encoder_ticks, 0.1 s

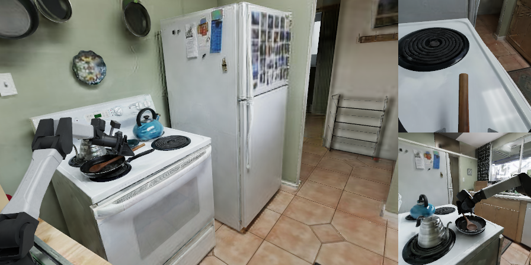R joints 35 151 128 -20 52 34, 575 262 54, 82 -38 -42, -41 -91 3, 55. Camera -77 -600 496, 78 52 -33, 53 -84 -7
2449,3770,3502,1826,2637,2438,55

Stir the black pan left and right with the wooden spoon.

2450,3766,3499,1832,2637,2438,55
